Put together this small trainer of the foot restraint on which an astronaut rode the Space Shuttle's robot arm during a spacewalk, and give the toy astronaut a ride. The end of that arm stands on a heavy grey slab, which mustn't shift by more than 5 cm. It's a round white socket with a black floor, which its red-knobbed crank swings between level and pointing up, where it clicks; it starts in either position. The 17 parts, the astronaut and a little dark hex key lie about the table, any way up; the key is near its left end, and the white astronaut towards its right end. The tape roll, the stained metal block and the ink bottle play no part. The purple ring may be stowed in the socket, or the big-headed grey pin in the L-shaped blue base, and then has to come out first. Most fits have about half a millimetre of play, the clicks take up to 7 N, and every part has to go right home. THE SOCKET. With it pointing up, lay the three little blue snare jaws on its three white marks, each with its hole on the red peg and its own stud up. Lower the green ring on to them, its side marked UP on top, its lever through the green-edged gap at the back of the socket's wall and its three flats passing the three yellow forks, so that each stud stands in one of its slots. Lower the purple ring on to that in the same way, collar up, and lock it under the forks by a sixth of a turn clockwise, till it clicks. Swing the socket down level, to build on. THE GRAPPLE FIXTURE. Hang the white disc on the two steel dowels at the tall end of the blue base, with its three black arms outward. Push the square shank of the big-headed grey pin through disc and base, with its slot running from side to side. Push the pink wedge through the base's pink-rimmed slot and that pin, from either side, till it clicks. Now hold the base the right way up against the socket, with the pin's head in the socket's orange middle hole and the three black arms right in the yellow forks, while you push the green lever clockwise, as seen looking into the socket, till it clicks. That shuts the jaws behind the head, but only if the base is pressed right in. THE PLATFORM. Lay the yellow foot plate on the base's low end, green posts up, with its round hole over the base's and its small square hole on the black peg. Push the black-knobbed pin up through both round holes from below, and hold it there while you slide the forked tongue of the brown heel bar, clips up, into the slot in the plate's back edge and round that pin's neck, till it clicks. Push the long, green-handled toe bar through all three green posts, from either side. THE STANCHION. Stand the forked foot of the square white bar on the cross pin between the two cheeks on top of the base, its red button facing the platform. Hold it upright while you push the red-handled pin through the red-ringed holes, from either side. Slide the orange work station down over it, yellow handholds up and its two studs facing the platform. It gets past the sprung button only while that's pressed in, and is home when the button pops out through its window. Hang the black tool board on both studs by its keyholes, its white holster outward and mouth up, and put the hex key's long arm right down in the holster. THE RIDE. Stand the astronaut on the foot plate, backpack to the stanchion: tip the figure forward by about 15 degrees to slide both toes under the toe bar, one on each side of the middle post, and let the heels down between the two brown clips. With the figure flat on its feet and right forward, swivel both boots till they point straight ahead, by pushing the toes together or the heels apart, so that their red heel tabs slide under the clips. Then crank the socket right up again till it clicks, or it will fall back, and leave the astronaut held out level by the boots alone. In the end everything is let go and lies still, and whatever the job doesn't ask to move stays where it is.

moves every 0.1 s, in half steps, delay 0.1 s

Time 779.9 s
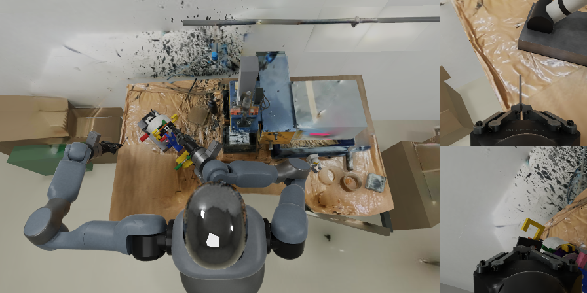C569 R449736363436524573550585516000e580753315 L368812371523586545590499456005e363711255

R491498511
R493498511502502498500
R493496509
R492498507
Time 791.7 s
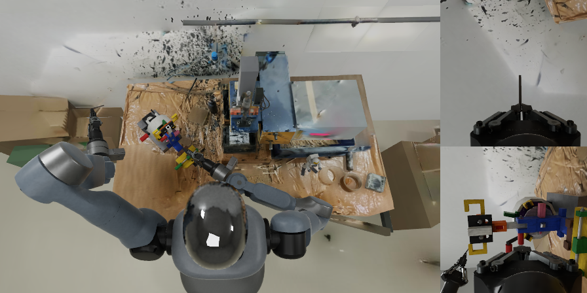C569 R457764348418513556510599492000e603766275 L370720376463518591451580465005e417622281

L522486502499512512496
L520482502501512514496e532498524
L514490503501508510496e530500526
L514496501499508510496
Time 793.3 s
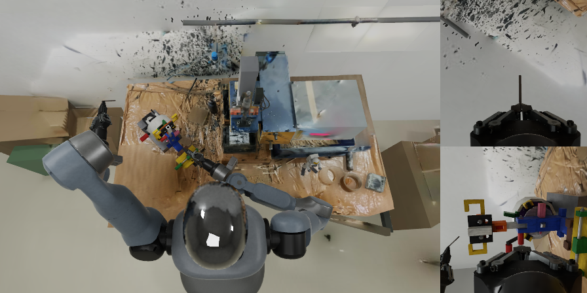C569 R457764348418513556510599492000e603766275 L388709378491508599418556488005e429620287

L520488500501512512496
L528492500499514514496
L524492500499514514496
L524496500499514512496e491496483
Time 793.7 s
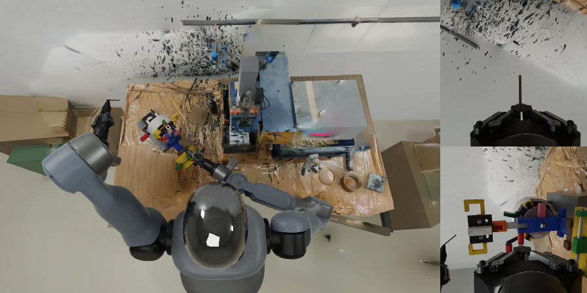C569 R457764348418513556510599492000e603766275 L394706378499508600413549496005e430619285

L522498500497512514496e486494477
L524492500499514512496
L530494500499516512496
L522496498499512512496
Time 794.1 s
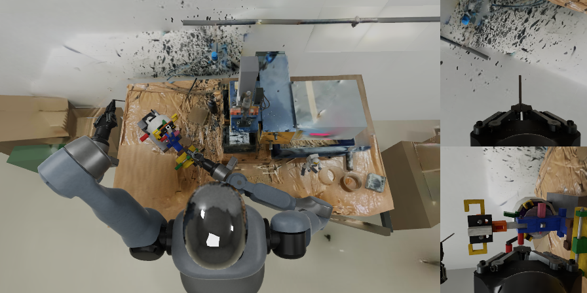C569 R457764348418513556510599492000e603766275 L399706377509510599409541504005e429618283

L524500498499512512496e493496483
L528502496497514514496e486494477
L528496498499516512496
L524496498499514512496
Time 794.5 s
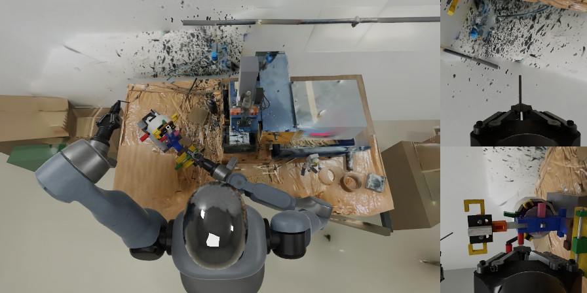C569 R457764348418513556510599492000e603766275 L406705377520513597406532515005e430618280

L522500496499514512496
L526506496497514512496e492496481
L526506496495514512496e492494477
L524496496499514510496
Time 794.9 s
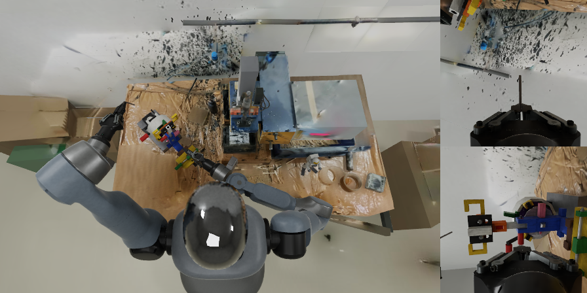C569 R457764348418513556510599492000e603766275 L411706375527517595406525522005e431617279

L524500496499514512496
L526506494497514512496
L527510492497516512496e446496430
L525508492497514512496e436496423
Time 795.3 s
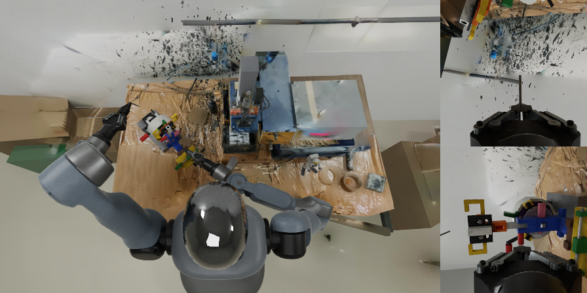C569 R457764348418513556510599492000e603766275 L417709373537524590407517534005e431616276

L524488498503512508496
L528502494499514510496
L527508492497516510496
L527512492495516512496e484500475
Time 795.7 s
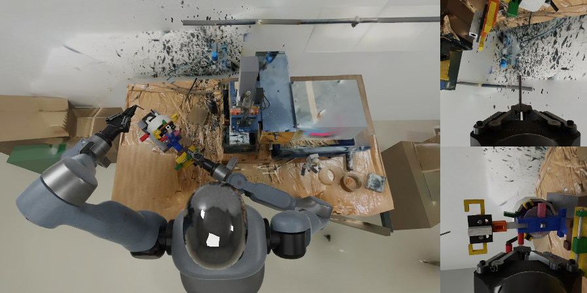C569 R457764348418513556510599492000e603766275 L422708372543526587410512541005e426615268

L516508495497510508496e471502464
L516496499500508504496
L524504494498510506496
L527510492497512508496e488500477
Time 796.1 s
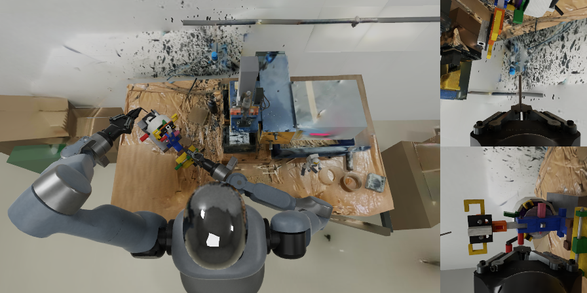C569 R457764348418513556510599492000e603766275 L426710370548531582413508549005e423615264

L527512490495512510496e478502470
L526502494499512508496
L516500497500508504496
L516506497498506504496e478506478
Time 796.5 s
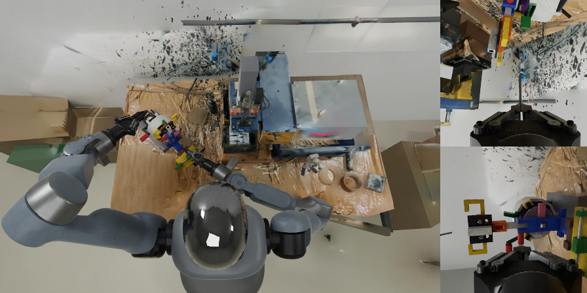C569 R457764348418513556510599492000e603766275 L431711368553536577416504555005e421615260

L523512492496510506496e472506470
L527504492498512506496
L525508492497510508496
L523508492497510508496e480506477
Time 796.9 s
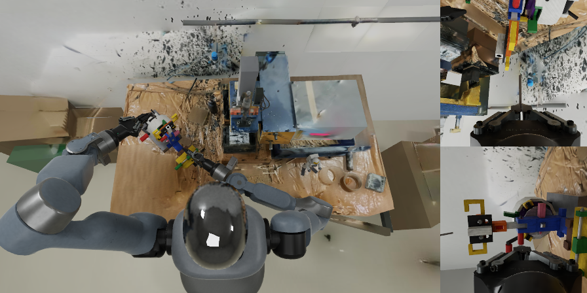C569 R457764348418513556510599492000e603766275 L436713367556540573420502560005e418616257

L521510492496510506496e466512471
L518504497500506504496
L514508499500506504496
L514512495498506504496e471512488
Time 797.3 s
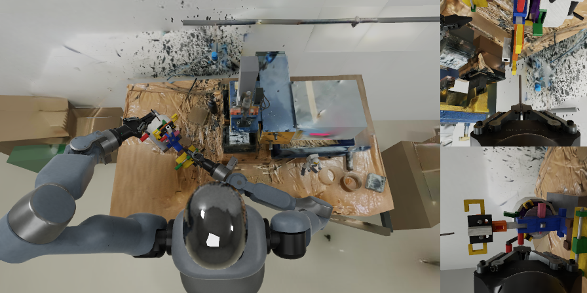C569 R457764348418513556510599492000e603766275 L439715365558544569423500564005e416617254

L512514495498506502496e462516481
L512504499500504502496
L510506499498504502496
L510508497498504502496e477512488
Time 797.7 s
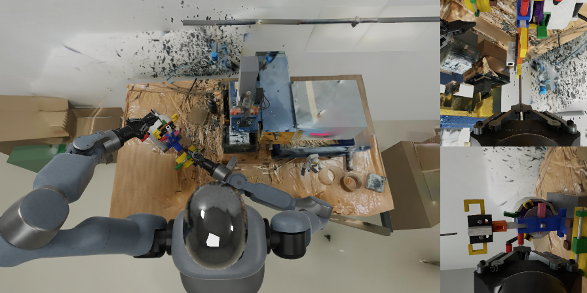C569 R457764348418513556510599492000e603766275 L441718364559546566425499567005e412619252

L508510497498504502496e469516484
L508502501
L508504499500504502496
L508506497
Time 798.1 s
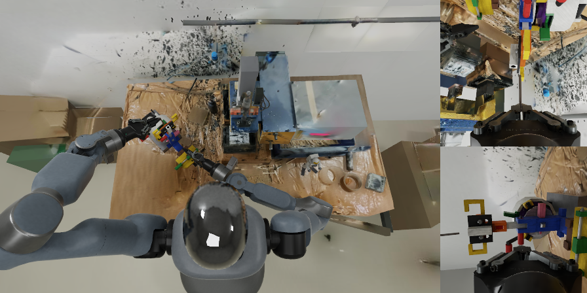C569 R457764348418513556510599492000e603766275 L443719364560547564427499569005e408621250

L508508497500504502496e479512492
L508508499498504504496e475514488
L510502499
L508502499
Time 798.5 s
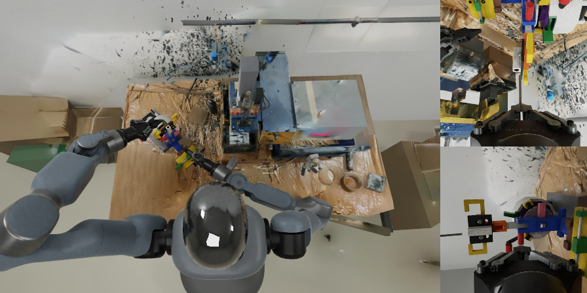C569 R457764348418513556510599492000e603766275 L444721363560549563429498570005e406622250

L508506497500504502496
L508506497
L506506500e486508499
L502504502e486508497
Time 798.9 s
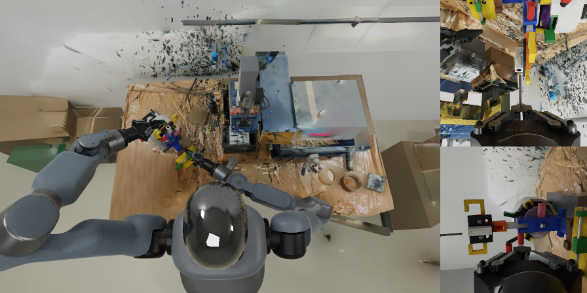C569 R457764348418513556510599492000e603766275 L445722363561550562430498571005e405622250

hold
hold
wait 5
L504502500500500502496
L506504502
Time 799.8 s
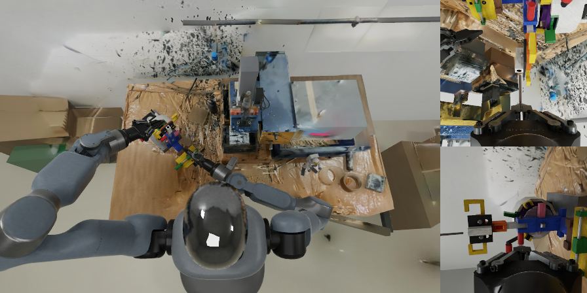C569 R457764348418513556510599492000e603766275 L445722363561550562430498571005e404623250

L508506499498500504496
L506510500
L504510498e490506501
L502512498e484510501
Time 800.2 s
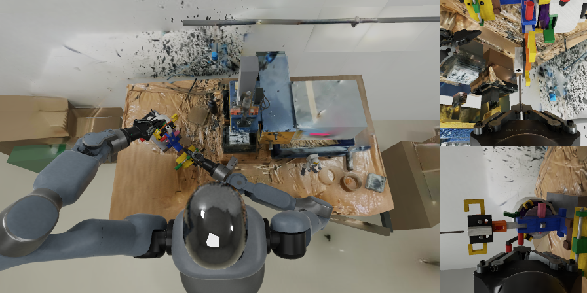C569 R457764348418513556510599492000e603766275 L446723363560551562430496571005e405623250

L502508498
L502508498
L502512498
L502514498
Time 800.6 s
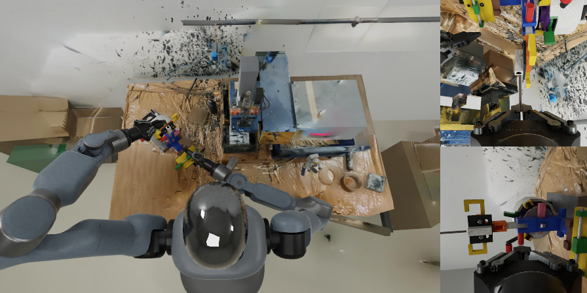C569 R457764348418513556510599492000e603766275 L446724364560551562430496571005e402624250

L502514498
L502510498e486510501
L502510498e484510499
L502508498
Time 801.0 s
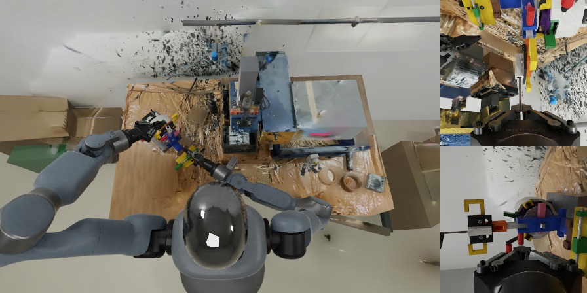C569 R457764348418513556510599492000e603766275 L446726364560551562430496571005e401625251

L502510498
L502512498
L500510498
L500506498
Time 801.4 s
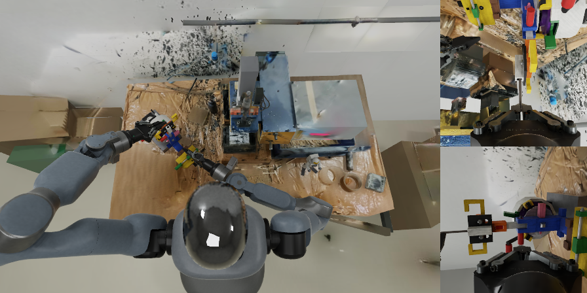C569 R457764348418513556510599492000e603766275 L446727364560551562430496571005e400626251

L500504498
L500504498
L500504498
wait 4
L502504498
L502508498
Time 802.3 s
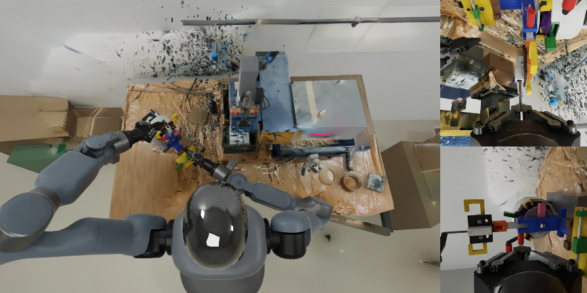C569 R457764348418513556510599492000e603766275 L446728363560551561430496571005e400626252

L500510500
L500510500
L500506500e484512497
L500506500e482514495
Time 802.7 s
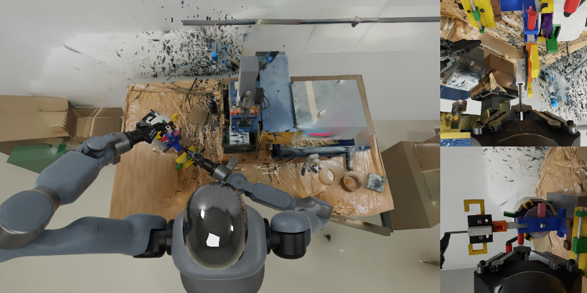C569 R457764348418513556510599492000e603766275 L446730363560552561430497571005e399627253

L500504504
L500506502
L500508502
L500504502
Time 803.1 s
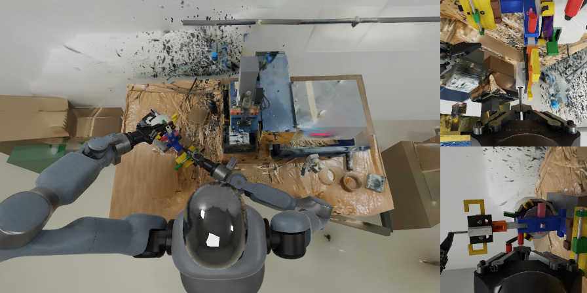C569 R457764348418513556510599492000e603766275 L446731363560551561430497571005e396628253

L500506502
L500506502e484512499
L500508502e482514497
L500504502
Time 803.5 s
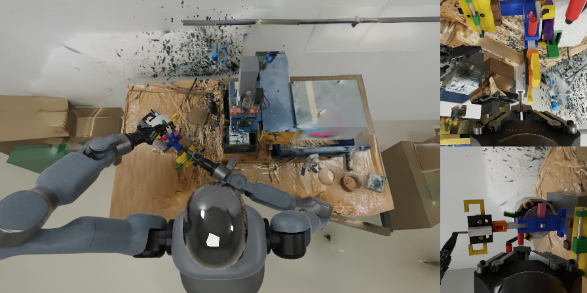C569 R457764348418513556510599492000e603766275 L446733363560552561430497571005e395629254

L500502502
L500506502
L500508502
L500508502
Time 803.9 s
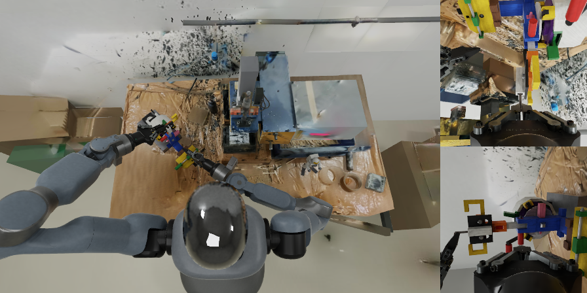C569 R457764348418513556510599492000e603766275 L446735363560551561430497571005e393631254

L500506502e486512499
L500506502e486512497
hold
L500500502
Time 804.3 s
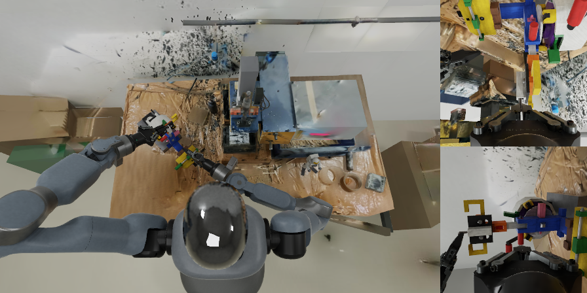C569 R457764348418513556510599492000e603766275 L446736363560552561430497571005e391632254

L500502502
L500504502
L500504502
L498506502
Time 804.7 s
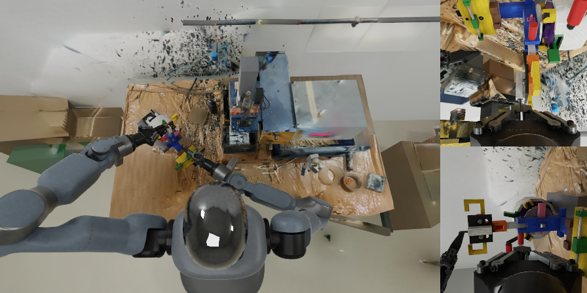C569 R457764348418513556510599492000e603766275 L446736364560551562430497571005e391632255

L500500500
hold
hold
hold
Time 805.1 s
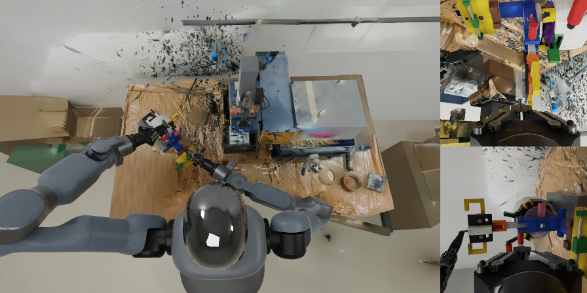C569 R457764348418513556510599492000e603766275 L446736364560551562430496571005e391633255

hold
hold
hold
L500500500500500500514
L500500502502500500508
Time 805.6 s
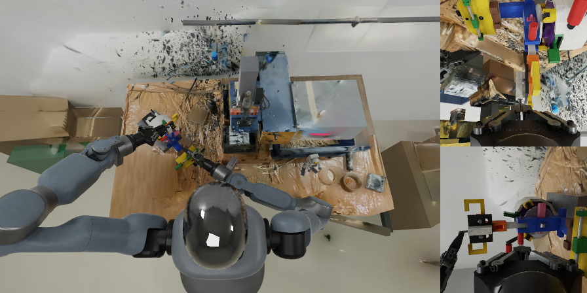C569 R457764348418513556510599492000e603766275 L446736364560551561430497571006e391633255

L500500502502500500506
hold
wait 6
R506500494502494500540 L493494492
R511500487504488498540 L485488485
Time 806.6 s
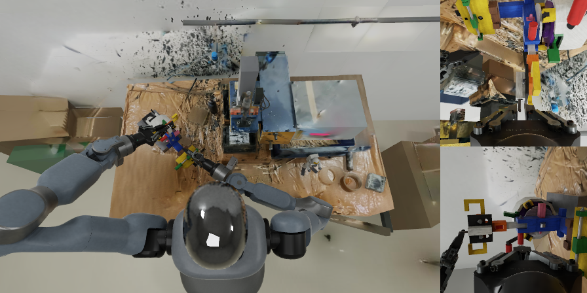C569 R457764348418513555510599492003e603766275 L446736363560551562430496571012e391633254

R517502489506486496540 L483482481
R515496487506486498535 L483480483
R512498493504490500522 L491486489
R511498491504490500512 L489486489e498502474
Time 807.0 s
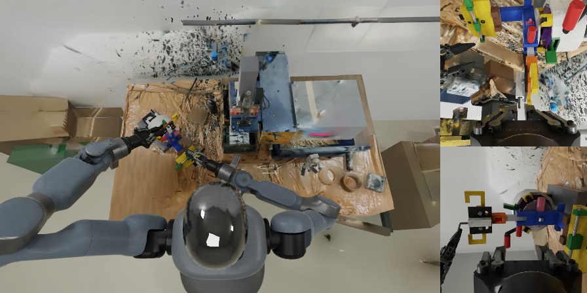C569 R459764344413512547512599496058e609761275 L443734360560551562430496571012e393631249

R513502489504488498500 L487484483e500502468
R517502487504486496500 L483480483
R517500487504484496500 L483482481
R512500493504490498500 L489488489
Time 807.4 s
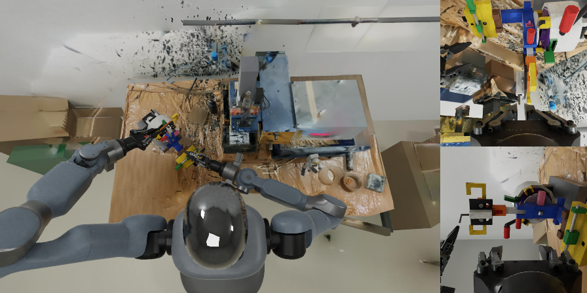C569 R462764341408513537514599500061e614757275 L439731356560551562430496571012e393631244

R513500493502490498500 L496492496
R517502481500486498500
R523502482502484498500
R519502485502486498500
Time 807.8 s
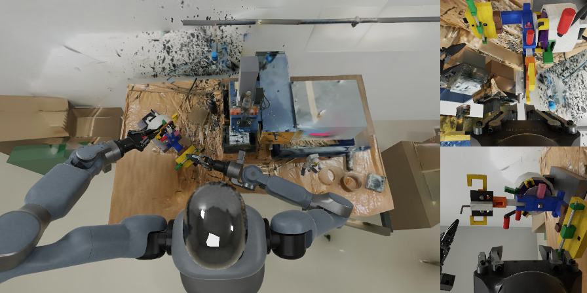C569 R464764337405514528515599502061e618752276 L439730356560551562430496571012e394631242

R521502488500488498500
R521500482498486500500
R521502482498486500500e515484493
R521502482498486498500e513484493
